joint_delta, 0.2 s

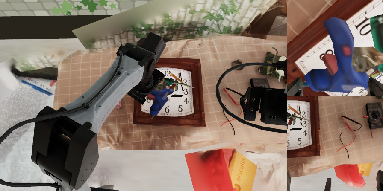R joints -13 77 98 -83 -6 -12, 279 -248 307, 48 -1 -88, 1 -100 1, 98. L joints -23 112 94 -61 4 -80, 377 28 103, 13 -13 -98, 83 -53 19, 75. Camera 101 16 702, 39 4 -92, 10 -99 0

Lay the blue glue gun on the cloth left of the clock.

L499517484529502499516
